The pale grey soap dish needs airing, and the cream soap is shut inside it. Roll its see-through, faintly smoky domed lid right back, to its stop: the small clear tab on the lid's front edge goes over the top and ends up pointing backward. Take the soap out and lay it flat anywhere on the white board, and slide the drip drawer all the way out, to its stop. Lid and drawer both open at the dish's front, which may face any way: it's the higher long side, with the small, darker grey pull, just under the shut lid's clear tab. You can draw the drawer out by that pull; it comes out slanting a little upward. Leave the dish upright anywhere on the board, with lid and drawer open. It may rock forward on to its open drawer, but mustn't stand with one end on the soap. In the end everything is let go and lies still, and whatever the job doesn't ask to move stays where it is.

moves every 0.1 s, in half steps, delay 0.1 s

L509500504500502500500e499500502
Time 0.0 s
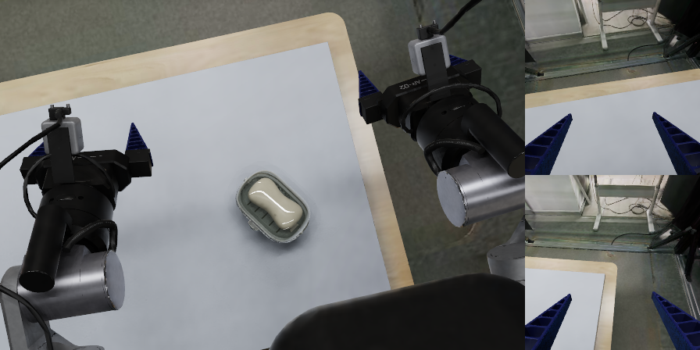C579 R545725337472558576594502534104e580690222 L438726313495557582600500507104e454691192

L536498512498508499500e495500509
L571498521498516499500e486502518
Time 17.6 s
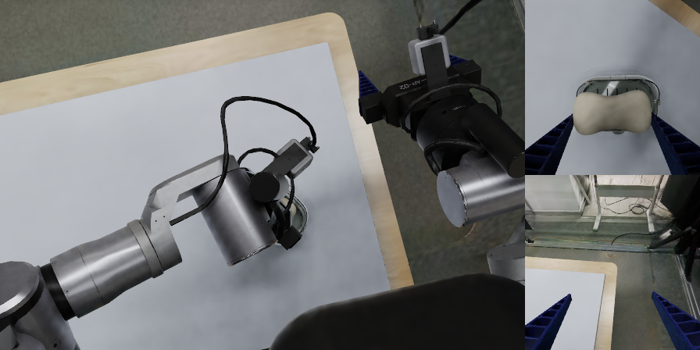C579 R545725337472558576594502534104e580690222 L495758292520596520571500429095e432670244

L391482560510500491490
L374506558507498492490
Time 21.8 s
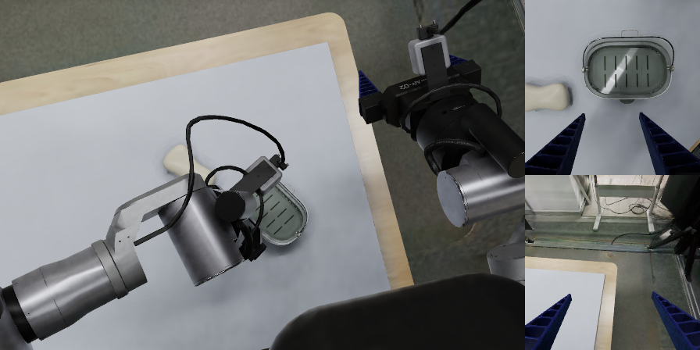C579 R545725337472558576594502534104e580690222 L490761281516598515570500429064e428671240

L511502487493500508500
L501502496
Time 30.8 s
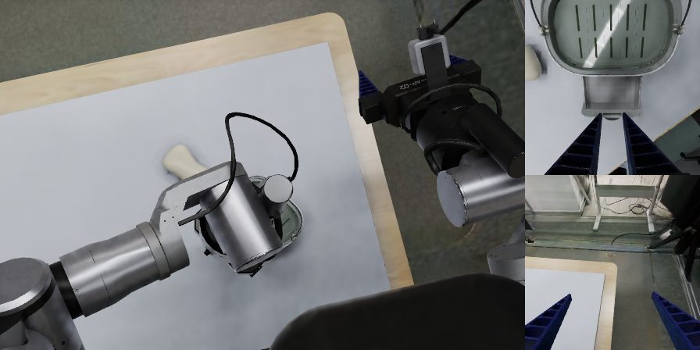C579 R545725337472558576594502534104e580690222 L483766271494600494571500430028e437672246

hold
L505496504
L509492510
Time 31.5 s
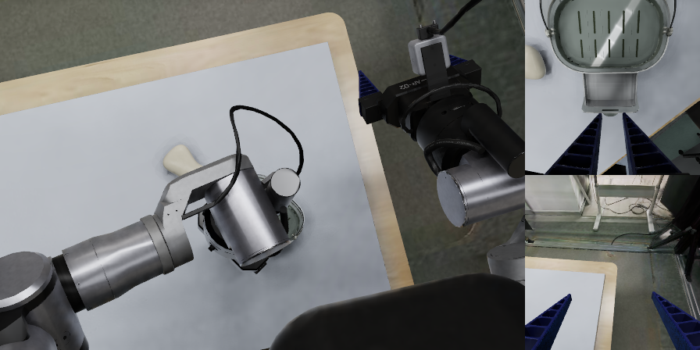C579 R545725337472558576594502534104e580690222 L484759272493600493571500429041e438670248

L514442518503500499540
L516452519501502498540
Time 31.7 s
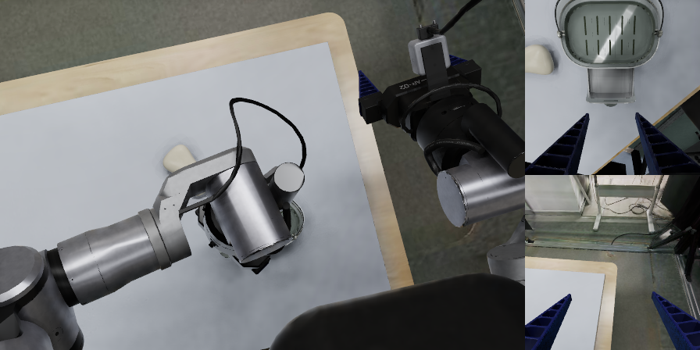C579 R545725337472558576594502534104e580690222 L485754273493600493571500430067e437669249

L511474515501500498530
L507490509503500499514
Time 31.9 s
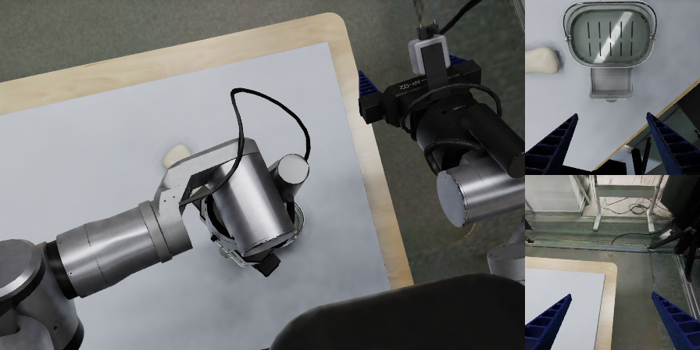C579 R545725337472558576594502534104e580690222 L486750274494600493571500429100e437668251

L503498503
L504498501
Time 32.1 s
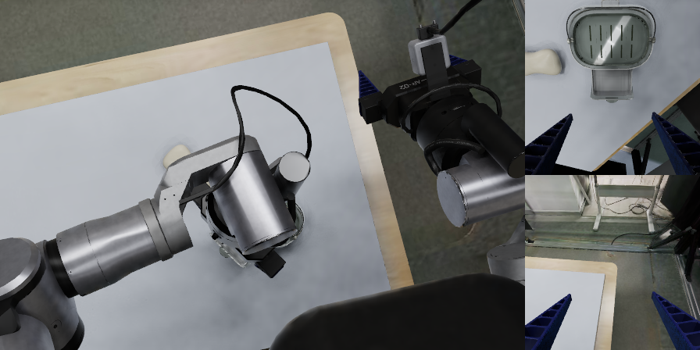C579 R545725337472558576594502534104e580690222 L486750275494600494571500430102e437667251

hold
hold
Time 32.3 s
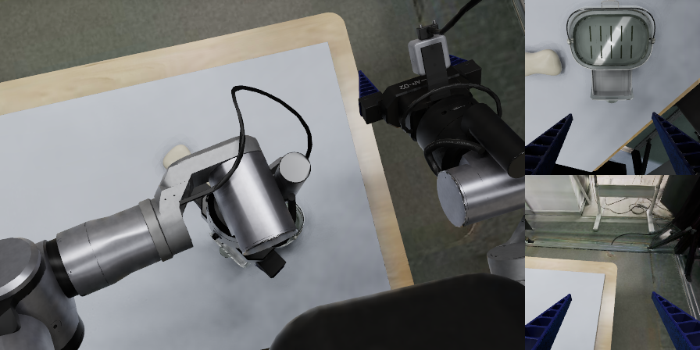C579 R545725337472558576594502534104e580690222 L486750275494600494571500430102e437667251

hold
hold
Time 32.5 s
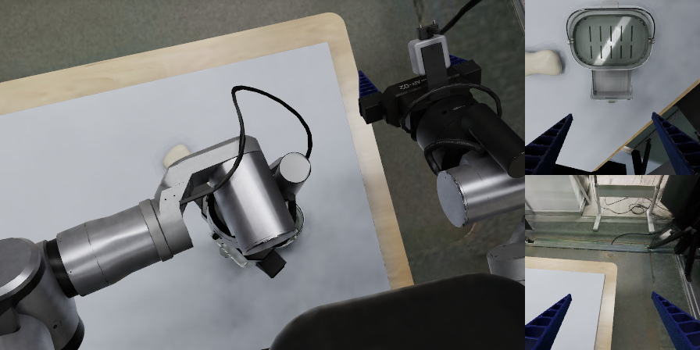C579 R545725337472558576594502534104e580690222 L486750275494600494571500430102e437667251

hold
hold
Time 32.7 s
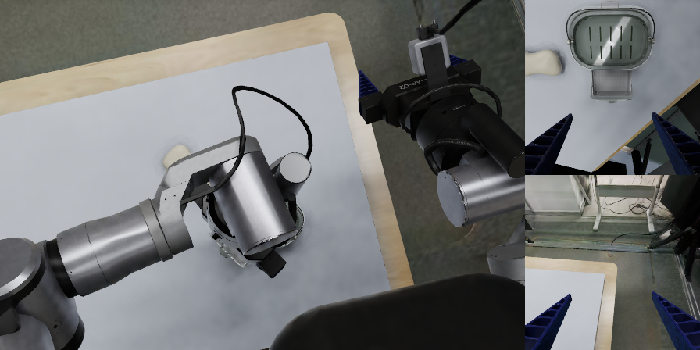C579 R545725337472558576594502534104e580690222 L487750275494600494571500430102e437667251

hold
hold
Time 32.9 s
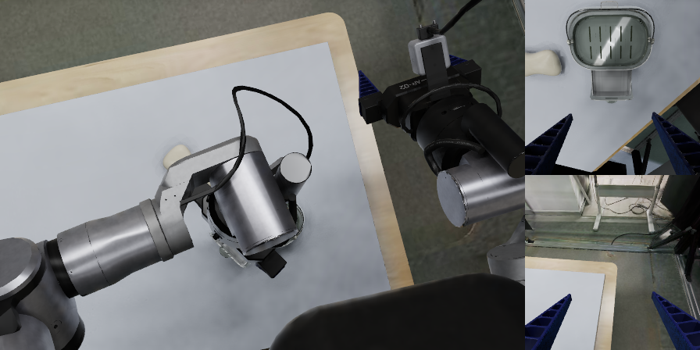C579 R545725337472558576594502534104e580690222 L487750275494600494571500430102e437667251

hold
hold
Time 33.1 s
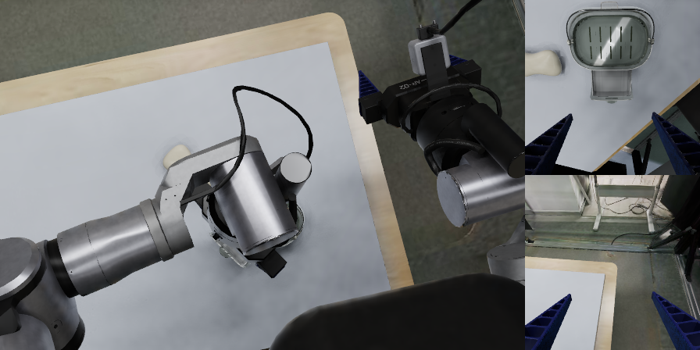C579 R545725337472558576594502534104e580690222 L487750275494600494571500430102e437667251

hold
hold
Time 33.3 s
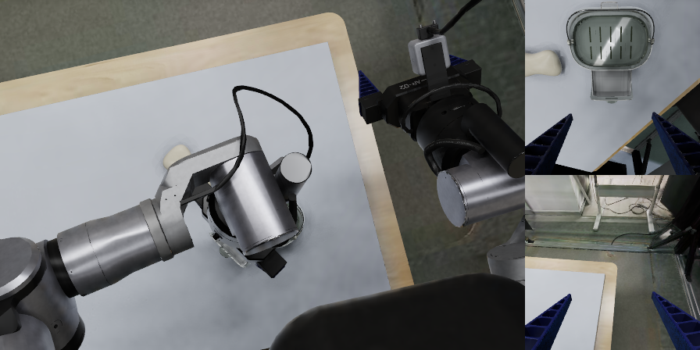C579 R545725337472558576594502534104e580690222 L487750275494600494571500429102e437667251

done
